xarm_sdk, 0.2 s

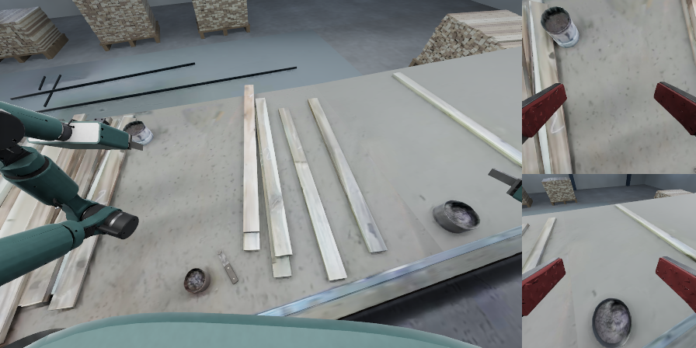R 499 -576 212, 87 -8 -48, -8 -100 1, 86. L 577 418 206, 50 0 -87, 0 -100 0, 86. Base. Head 3 58. Camera 260 3 571, 54 4 -84, 4 -100 -3
right.set_servo_cartesian([498.6, -576.2, 211.9, 178.5, -61.1, -3.3])
right.set_gripper_position(849)
left.set_servo_cartesian([577.1, 417.6, 206.3, -179.9, -30.0, 0.1])
left.set_gripper_position(850)
base.move(0.0, 0.0, 0.0)
head.move(2.9, 57.8)

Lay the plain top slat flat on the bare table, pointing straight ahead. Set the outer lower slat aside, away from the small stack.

right.set_servo_cartesian([512.5, -566.0, 240.0, 178.1, -59.0, -2.8])
left.set_servo_cartesian([577.0, 417.7, 206.3, -180.0, -30.0, 0.1])
base.move(-0.1, 0.2, 0.0)
